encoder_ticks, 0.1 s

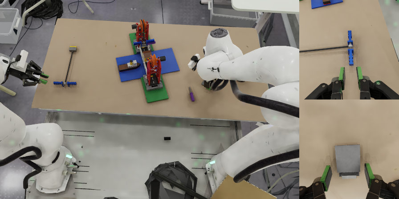R joints 34 -9 -22 -148 -14 132 -32, 394 -346 22, -9 -16 -98, 86 -50 0, 62. L joints 13 -2 25 -142 -39 103 147, 355 487 58, 2 -76 -65, -100 -3 0, 23. Camera -224 -27 1051, 44 0 -90, 4 -100 2
2438,1950,1800,363,1884,3551,1684,62,2194,2021,2328,428,1605,3221,3724,23

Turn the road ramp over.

2439,1941,1802,369,1883,3537,1685,62,2194,2021,2328,428,1605,3221,3724,23
